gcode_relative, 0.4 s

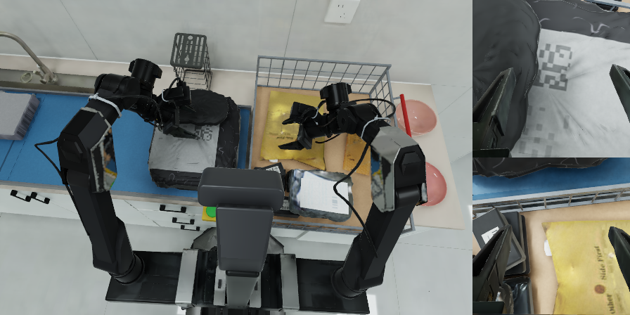R 366 -118 211, 11 76 -64, 99 -16 -2, 75. L 360 152 261, 11 -68 -72, -98 -18 2, 77. Camera -41 2 936, 41 3 -91, 6 -100 0

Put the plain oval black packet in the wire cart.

T1 G91 G1 X48.2 Y90.6 Z4.0 A6.4 B-1.5 C-5.7 S75.6
T2 G91 G1 X53.7 Y85.2 Z-14.8 A-7.6 B-2.8 C3.2 S77.9
